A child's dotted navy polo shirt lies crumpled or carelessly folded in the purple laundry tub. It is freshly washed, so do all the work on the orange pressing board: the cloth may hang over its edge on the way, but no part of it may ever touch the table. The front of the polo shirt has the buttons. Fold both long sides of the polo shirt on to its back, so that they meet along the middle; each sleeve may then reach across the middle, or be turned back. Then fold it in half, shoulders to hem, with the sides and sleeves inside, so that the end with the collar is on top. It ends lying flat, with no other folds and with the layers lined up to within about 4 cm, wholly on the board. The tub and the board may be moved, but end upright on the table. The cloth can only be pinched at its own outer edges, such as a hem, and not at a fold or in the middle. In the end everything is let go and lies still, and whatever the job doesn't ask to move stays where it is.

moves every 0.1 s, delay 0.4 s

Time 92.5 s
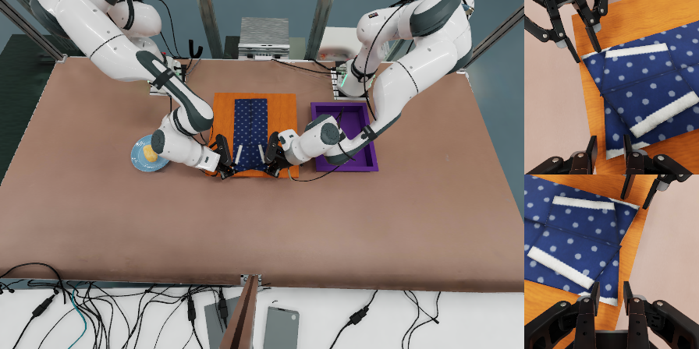C571 R472709326553585508528491405032e378589400 L504708327448585503524511596032e625603386

R504510497499503501500 L494511496
R503510498499502502500 L495510497
R503509499499502502500 L497510497
R502509499 L497510498
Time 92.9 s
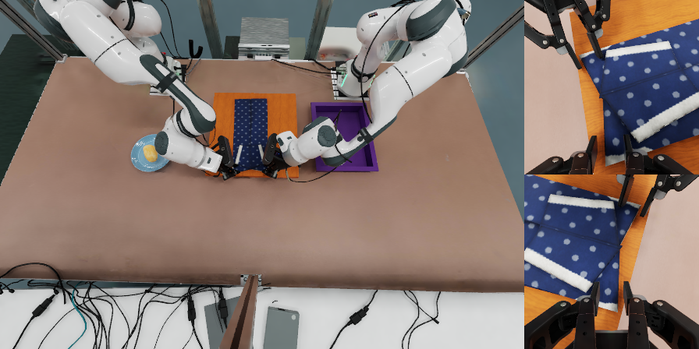C571 R473711326553585507528491404032e379591399 L502711326448585503524511596032e623605385

R502509499499502502500 L498510498
R501509499499503502468 L498509498502498500468
R501510499499503502468 L498509498502498500468
R501509500500502501470 L498509499502498500469
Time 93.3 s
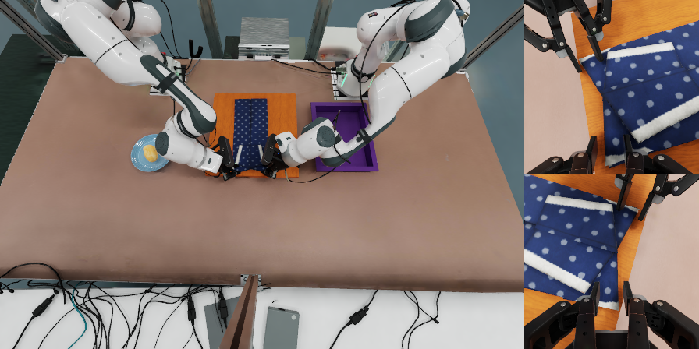C571 R474711325553584507528490404032e379591399 L501711326447585503524512596032e623606385

R500510502500502501486 L499510501502499499485
R500509502500501501488 L500509501501500499489
R500509502500501501488 L500509501501500499489
R500509502500501501488 L500508502501500499489
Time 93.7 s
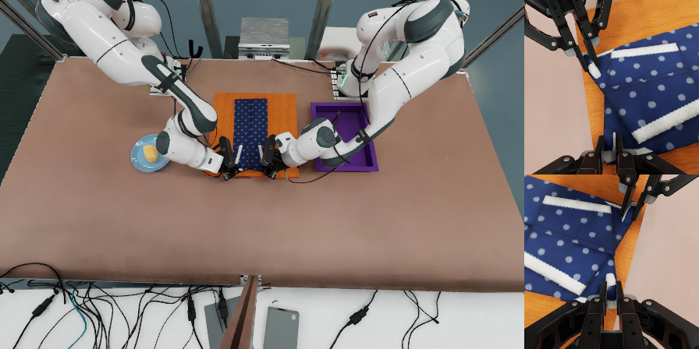C571 R474711324553585506527490404013e379591399 L501711325447585502522511597013e622606385

R500509502 L500508502
R500509502 L500508502
R500509502 L500508502
R500508502 L500508502
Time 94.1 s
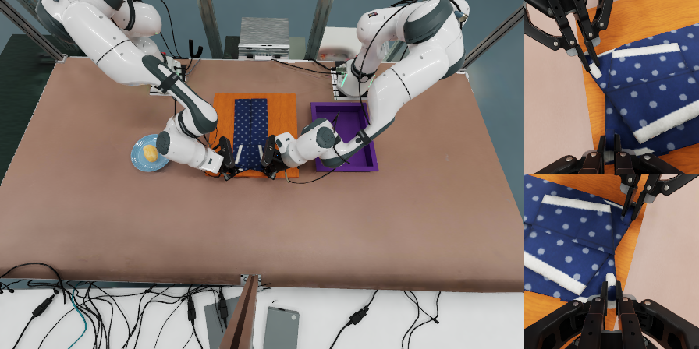C571 R474711324553585506527490404012e380591399 L501711325447585502522511597011e622606384

R500508502 L500508502
R500508502 L500508502
R500509502 L500508502
R500508502 L500508502
R500508502 L500508502
R500508502 L500508502
R500508502 L500508502
R500508502 L500508502
R500504502 L500504502502499499490
R500500503501502502490 L500500502502499498490
R500490503502502504490 L500489502503498496490
R500479504503503505490 L500479502504498495490
R500461504503503507490 L500462502505497493490
R500445504504504507490 L500445502505496493490
R500430504503505507490 L500431502504495492490
R499422505503505507490 L501424504504495492490
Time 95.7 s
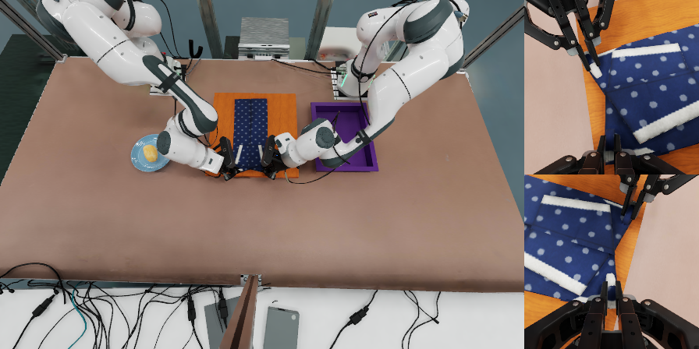C571 R474711324552585506526491404012e380591400 L501711325448585503521510597011e622606385

R497421504503506507490 L504422504504494493490
R495423504503506506490 L505424504504494494490
R495426502503507505490 L504426503505493495490
R496428500503507504490 L504428503505493496490
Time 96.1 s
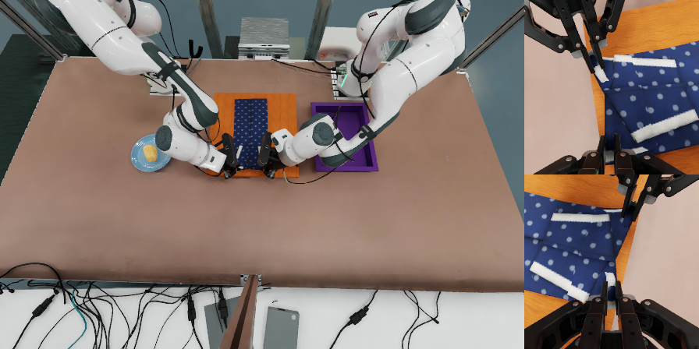C571 R475703324547588508524496403012e382588403 L500702324452588505519505598011e621603386

R497434504505507504490 L502434507506493497490
R497439508505507503490 L501439512507493497490
R498451520506508503490 L500452524509492498490
R498462529507508503490 L499462533509492498490
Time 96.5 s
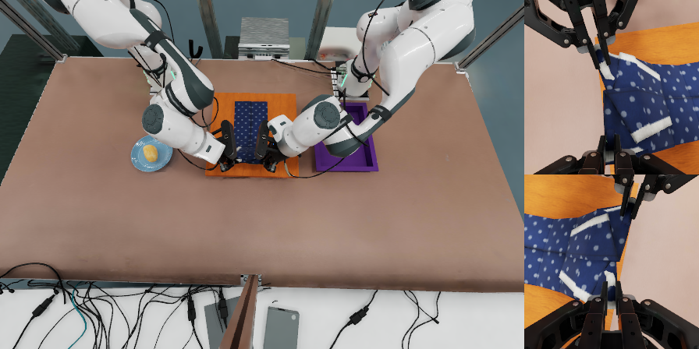C571 R475682324542590508519500402012e382580411 L500682323457590505514502599011e619594393

R499477539507507502490 L499477542509493499490
R499487542507506502490 L500488545508494499490
R500494543506505501490 L501496545508495499490
R501494536505504499490 L503499537506496499490
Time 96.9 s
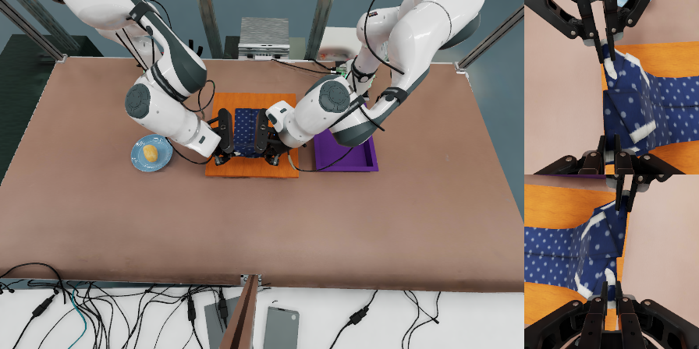C571 R474665324540591509511505401012e382577415 L501665323460591506507496600011e618589397

R501494533504504498490 L505500531505497500490
R501494529503504498490 L505500527503497501490
R501494527503504498490 L505499525503497501490
R502494525502503498490 L505499523502497500490
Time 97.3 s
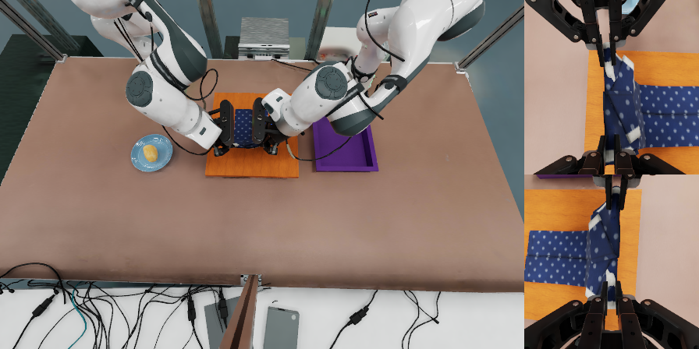C571 R473663333537592513505512401012e381574420 L499661333461591511501488599011e618585401

R503493524502503497490 L505498522502497500490
R503492520501503497490 L505497519
R503492520501503497490 L505497519
R503492520501503497490 L506497519
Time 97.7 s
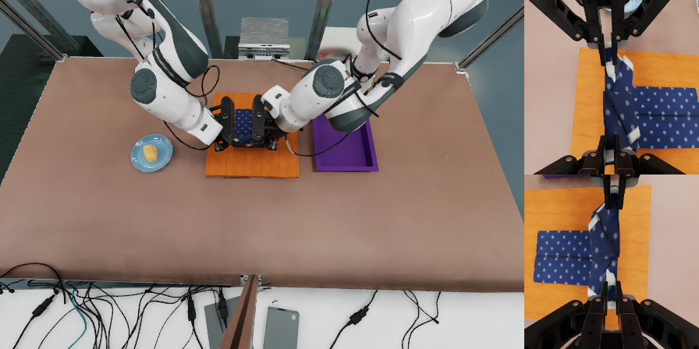C571 R473664337536592516504515401012e381573422 L499663338461591514500485599011e619584402

R503492520501503497490 L506497519502498500490
R503491518501503497490 L506496516
R503490515500503497490 L505495514
R503489513500503497490 L505495512
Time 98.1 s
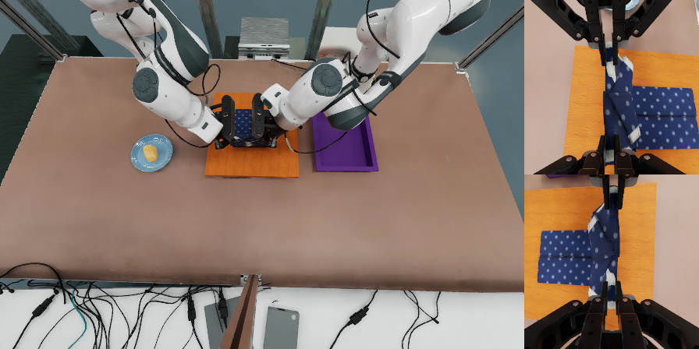C571 R473666341536592517503517401012e381572424 L499664341461591514499484599011e619583403

R503489512500502497490 L505494511
R503489512500502497490 L505494511
R503489512500502497490 L505494511
R502490511 L505494510
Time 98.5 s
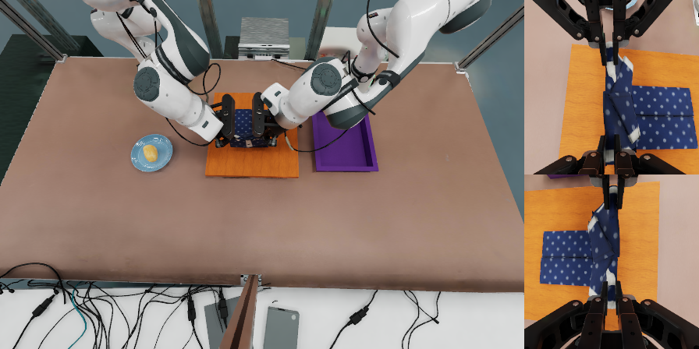C571 R473666342536592517503518402012e381572425 L499665342461591515499483599011e619583404

R501492509 L504495506
R499496505 L502497503
hold
R499502498
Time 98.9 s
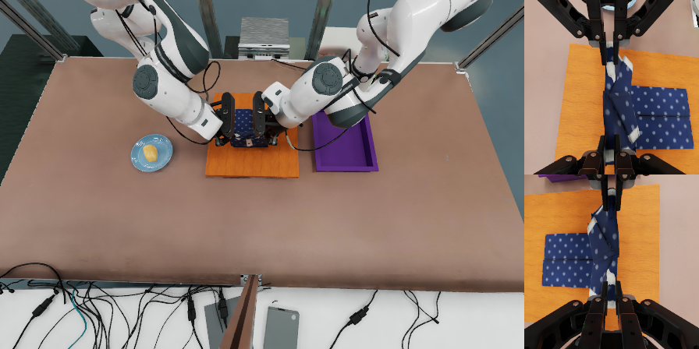C571 R473665343538591517502518402012e380571426 L500665344461591516498482598011e620582404

R500502497 L500502498
R500502496 L500502498
R501501496 L499501498
R501501497 L499501499
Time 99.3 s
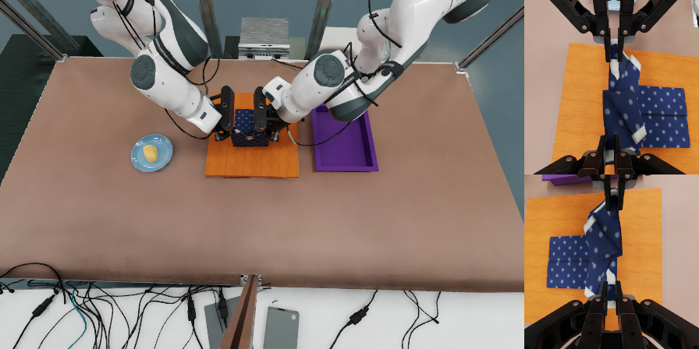C571 R474663346539591516501517401012e380569429 L501663346461591515496483598011e620579408

R502502497 L498501499
R502502498 L498501499
R502501498 L498501499
R502501498 L498501499
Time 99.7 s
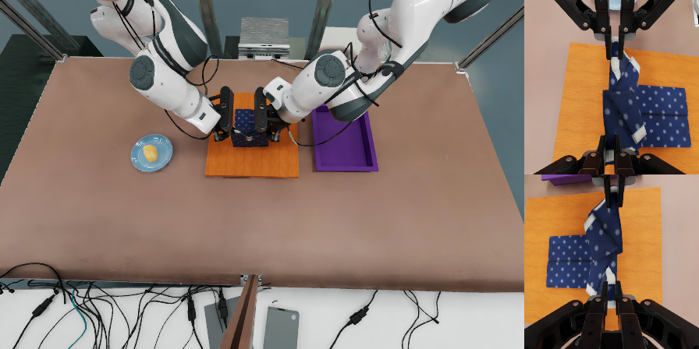C571 R473663346539591516500517401012e380569429 L501663345461591514496483598011e620579408

R502499497 L497501500
R502499498 L497500500
R501499498 L497499500
L497499500
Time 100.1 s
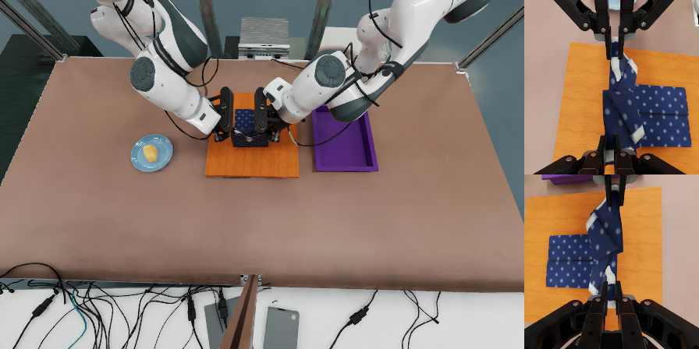C571 R473664346539591516501517401012e380569429 L501663345461591514496483598011e620579408

L497498499
L497498499
L497498499
L498499500
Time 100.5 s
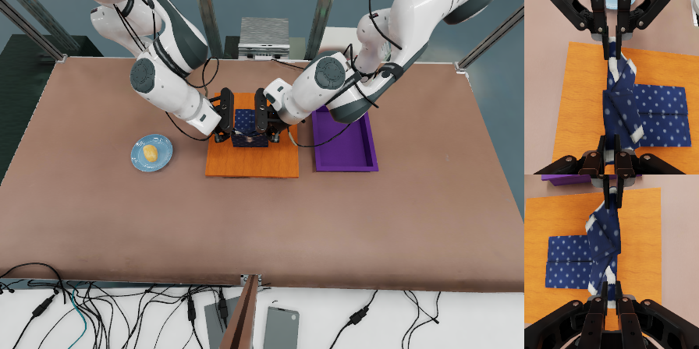C571 R473664345539591516501517402012e380570428 L501664345461591515497482598011e620580407

hold
hold
hold
hold
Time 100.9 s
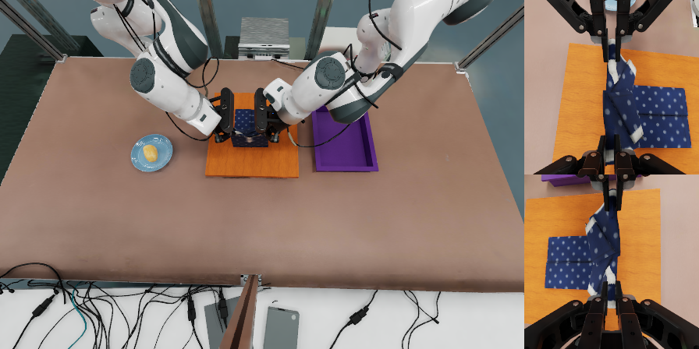C571 R474663345539590516501517401012e380570428 L501664345461591515497482598011e620580407

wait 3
R499500505498500501490 L501500504497500500490
R499501509495500501490 L501500509494500500490
R499502522488500501490 L501501521488501500490
R498502533481500501490 L503503532481502499490
R496502545476500501490 L509506544475502498490
R493500554472500501490 L515507551471501496490
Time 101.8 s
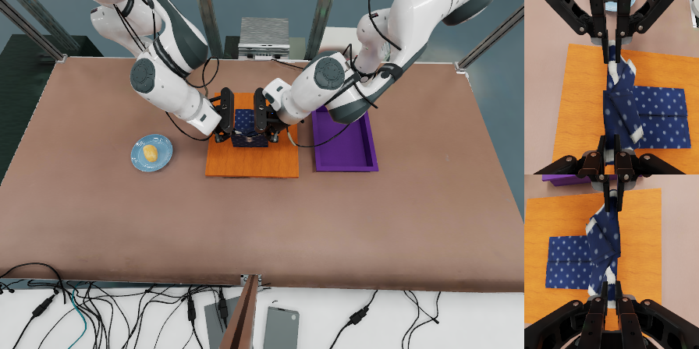C571 R474663345539590517502517402012e380569429 L500664345460591515497482598011e620579408

R491500556471501500490 L518509550472500495490
R489498541478502499490 L523516536475498493490
R487500538478502499490 L526525529472497490490
R487505536477502499490 L527532524468495489490e444499630
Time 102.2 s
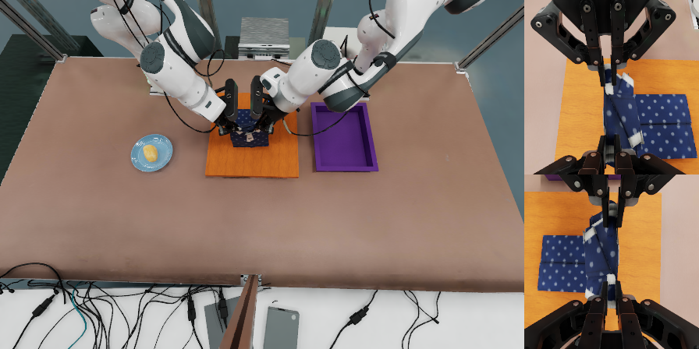C571 R476665350539592508503507400012e380567435 L496662351457590508501492600011e620576412

R489510539475501499490 L526528525465495491490
R488515545473501500490 L525525527465496493490
R485517547472501501490 L527524526466497495490
R484509532478502501490 L527518512474496496490
